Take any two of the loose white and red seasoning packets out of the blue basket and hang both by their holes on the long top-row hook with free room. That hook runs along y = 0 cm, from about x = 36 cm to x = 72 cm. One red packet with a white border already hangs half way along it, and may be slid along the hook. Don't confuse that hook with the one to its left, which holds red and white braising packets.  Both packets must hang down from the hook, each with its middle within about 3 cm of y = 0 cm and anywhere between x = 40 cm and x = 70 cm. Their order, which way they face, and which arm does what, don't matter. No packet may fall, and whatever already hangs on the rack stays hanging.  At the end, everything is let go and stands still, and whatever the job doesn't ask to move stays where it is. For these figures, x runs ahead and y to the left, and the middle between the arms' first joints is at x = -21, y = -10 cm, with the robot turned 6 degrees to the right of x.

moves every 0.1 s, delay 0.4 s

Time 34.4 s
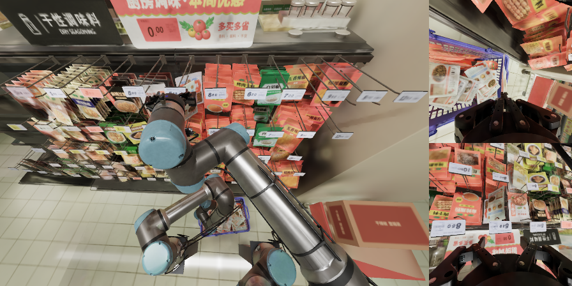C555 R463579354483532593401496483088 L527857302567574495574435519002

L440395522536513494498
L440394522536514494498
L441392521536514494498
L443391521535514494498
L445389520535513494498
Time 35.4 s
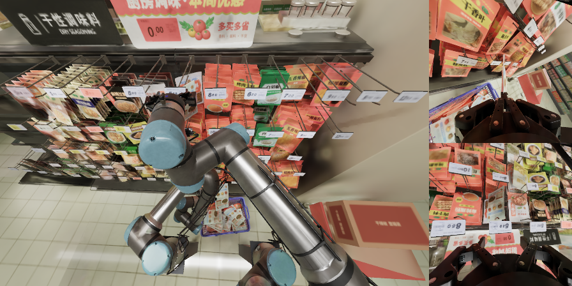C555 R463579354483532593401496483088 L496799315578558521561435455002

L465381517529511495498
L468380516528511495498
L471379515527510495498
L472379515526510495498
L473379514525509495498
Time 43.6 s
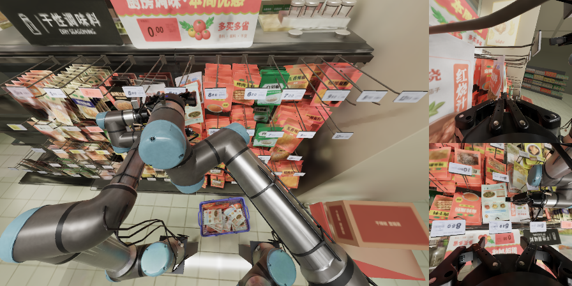C555 R463579354483532593401496483088 L451625379596511525527481406002

L498500500500500500522
L497500499500500500522
L487499495500500500510
L477498491
L464495478500499500500
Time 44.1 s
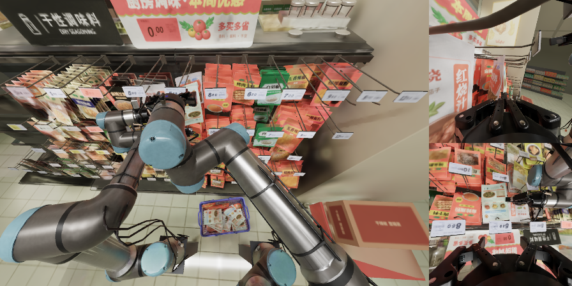C555 R463579354483532593401496483088 L451625379596511526527482406008

L453495466500498500500
L459495445500494500500
L469496428500491500500
L480497416500489500500
L488497410500488500500
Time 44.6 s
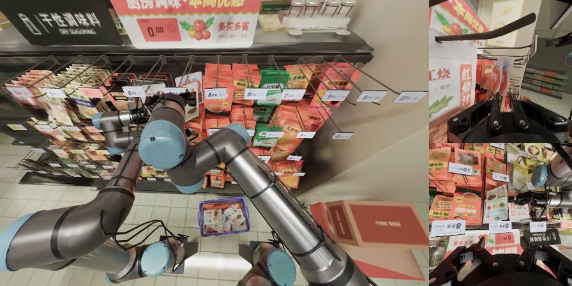C555 R463579354483532593401496483088 L446624377596511526527482406024

L493498416500488500500
L495499422500489500500
L497499436500491500500
L498500448500492500500
L498500465500495500500
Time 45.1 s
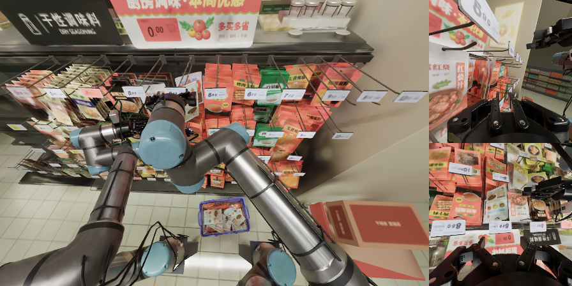C555 R463579354483532593401496483088 L437623357593511534535482408024

L499500478500496500500
L499500488
L500500493
L500500496
L500500498
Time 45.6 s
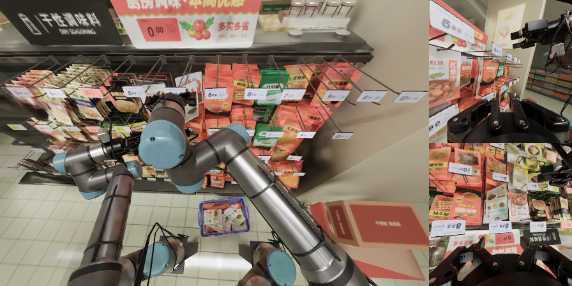C555 R463579354483532593401496483088 L436623339590511542544482412024

hold
hold
hold
hold
hold
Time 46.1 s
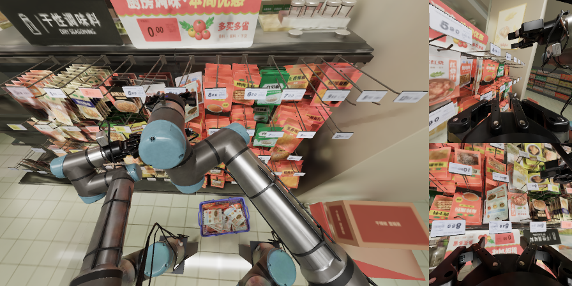C555 R463579354483532593401496483088 L436623336589511544545482413024

hold
hold
hold
hold
hold
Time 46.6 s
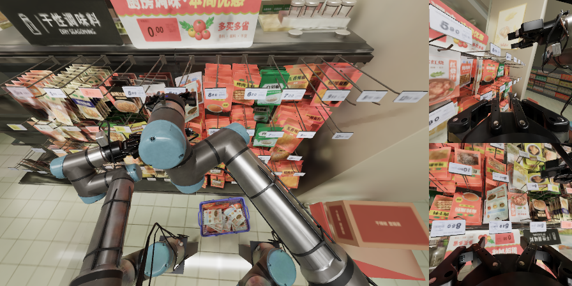C555 R463579354483532593401496483088 L436623336589511544545482413024

hold
hold
hold
hold
hold
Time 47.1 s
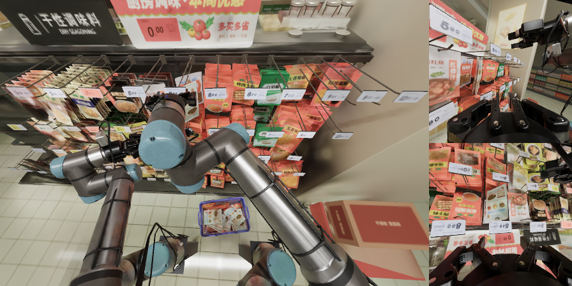C555 R463579354483532593401496483088 L436623336589511544545482413024

done
